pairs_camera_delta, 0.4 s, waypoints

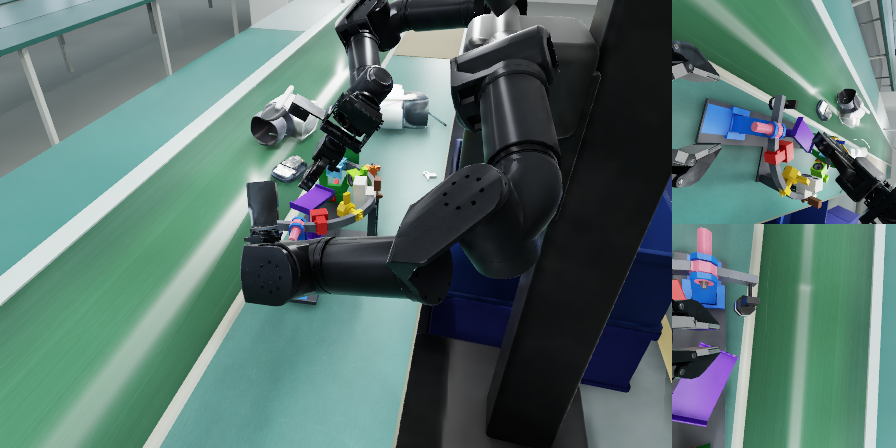R -66 -97 1144, -54 64 55, 15 -57 81, 18. L -116 55 946, -4 -2 100, 100 -7 4, 64. Camera 788, 0 -82 -57

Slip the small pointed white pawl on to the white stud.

R: position x=+118 y=-77 z=+79 rotation rx=+0.6 ry=-5.8 rz=+4.3 grip=+1 | L: position x=+0 y=+0 z=+0 rotation rx=+0.0 ry=+0.0 rz=+0.1 grip=-1
